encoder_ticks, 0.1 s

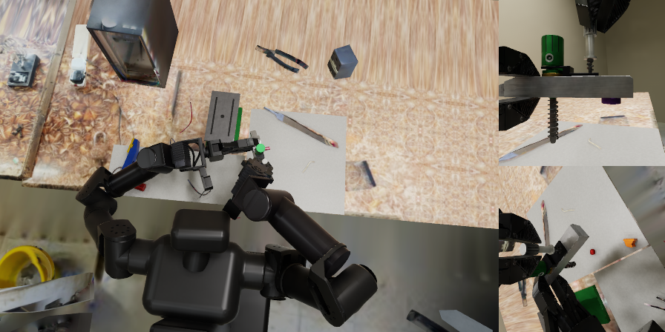R joints -17 -147 -35 -140 -39 1 60, 326 -148 277, 50 -13 -86, 43 90 12, 17. L joints -40 40 -45 -123 -33 -12 -27, 417 -111 200, 34 -94 -9, 4 11 -99, 26. Camera -20 -146 1445, 28 3 -96, 13 -99 0
1860,370,1652,450,1609,2060,2732,17,1591,2507,1533,646,1672,1908,1744,26

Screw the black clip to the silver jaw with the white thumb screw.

1864,368,1654,446,1610,2064,2728,0,1591,2507,1533,646,1672,1908,1744,0
